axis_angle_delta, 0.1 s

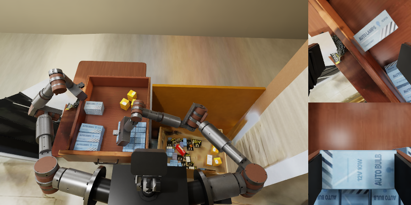R 278 191 68, 0 41 -91, 100 1 0, 58. L 479 423 226, 30 -1 -95, -62 -76 -18, 72. Camera -147 -5 1121, 54 0 -84, 2 -100 2

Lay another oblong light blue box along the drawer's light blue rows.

right position: 0.2 0.0 -0.2; rotation: -0.78 0.31 -0.53 0.2; gripper: 5.6
left position: 0.0 0.0 0.0; gripper: 7.1
